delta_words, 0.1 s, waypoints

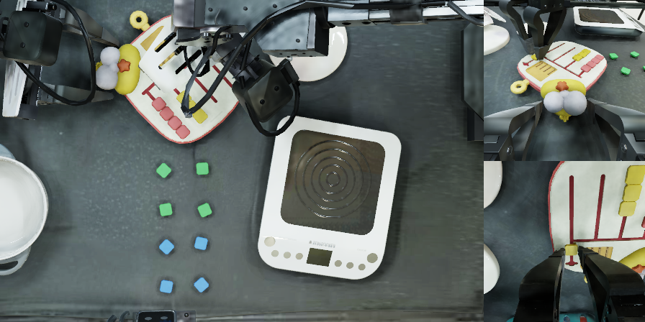R 39 850 139, -4 100 1, -74 -2 -68, 13. L -59 866 105, 87 47 -15, -14 -5 -99, 53. Camera 884, 11 99 0, 99 -11 0

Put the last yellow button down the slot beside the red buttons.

R right 5 near 5 tipright 1 close 13 L near 1 tipaway 0 close 39
